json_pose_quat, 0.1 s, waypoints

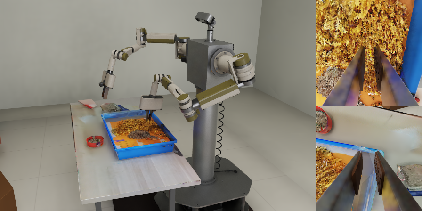R 604 -334 223, 28 3 -96, 15 -99 1, 18. L 355 -139 99, 13 -19 -97, -99 -2 -13, 12. Camera 940 1678 890, -32 -88 -34, -94 34 0
{"right": {"position": [0.604, -0.334, 0.223], "rotation": [0.004, -0.987, -0.073, -0.142], "gripper": 0.018}, "left": {"position": [0.355, -0.139, 0.099], "rotation": [0.023, 0.703, -0.701, 0.115], "gripper": 0.012}}

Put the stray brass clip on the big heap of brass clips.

{"right": {"rotation": [0.006, -0.987, -0.076, -0.143]}, "left": {"position": [0.346, -0.152, 0.101], "rotation": [0.023, 0.702, -0.704, 0.110], "gripper": 0.000}}
